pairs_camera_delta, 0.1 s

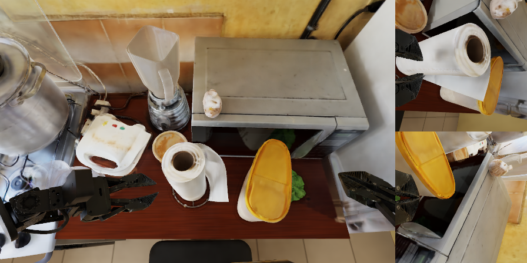R 335 106 507, -49 -33 81, 79 -56 25, 0. L -113 146 558, 76 2 65, 31 87 -39, 22. Camera 816, 0 -44 -90

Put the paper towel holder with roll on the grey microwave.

R: position x=+2 y=+15 z=-4 rotation rx=-3.3 ry=+0.7 rz=-4.2 | L: position x=+9 y=+44 z=+51 rotation rx=-1.1 ry=+4.4 rz=+2.2 grip=-1
